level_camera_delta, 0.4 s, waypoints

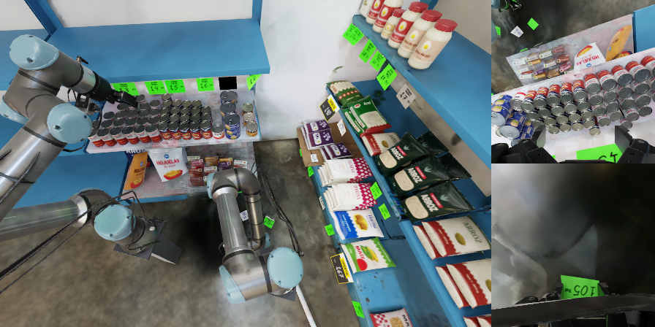R -71 1442 315, 0 100 -1, -83 0 55, 47. L -442 515 599, 10 87 48, -98 -1 22, 88. Camera 1453, 0 84 55, 100 0 0

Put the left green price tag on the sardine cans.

R493461521500496501493
